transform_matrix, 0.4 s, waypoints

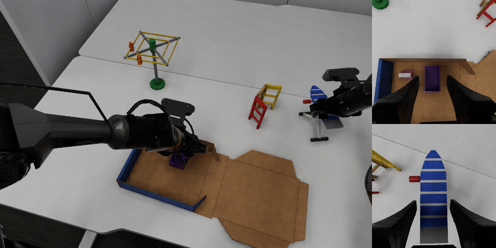R 570 -335 95, 39 14 -91, 34 -94 0, 64. L 366 50 87, 47 -4 -88, -7 -100 1, 53. Camera 5 -61 689, 57 15 -81, 25 -97 0
right matrix: 0.853 0.343 0.393 0.570 0.313 -0.939 0.140 -0.335 0.417 0.004 -0.909 0.095; gripper: 0.064
left matrix: 0.878 -0.072 0.473 0.366 -0.060 -0.997 -0.039 0.050 0.474 0.006 -0.880 0.087; gripper: 0.053

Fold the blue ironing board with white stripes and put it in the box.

right matrix: 0.854 0.343 0.392 0.569 0.313 -0.939 0.140 -0.335 0.416 0.003 -0.909 0.095; gripper: 0.062
left matrix: 0.878 -0.071 0.474 0.367 -0.059 -0.997 -0.040 0.050 0.475 0.007 -0.880 0.088; gripper: 0.052
